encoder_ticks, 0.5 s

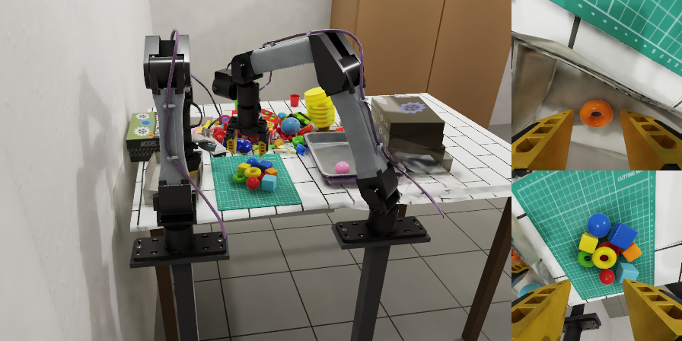R joints 45 117 99 -70 0 61, 283 48 95, 2 1 -100, -28 -96 -2, 63. L joints -1 112 73 -52 0 62, 344 227 19, -1 0 -100, -89 -45 1, 56. Camera -756 165 603, 87 -12 -48, -13 -99 0
2555,3380,3171,1247,2050,2736,63,2037,3318,2880,1456,2048,2755,56

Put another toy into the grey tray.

2541,3397,3037,1388,2048,2732,63,2037,3318,2879,1456,2048,2755,58
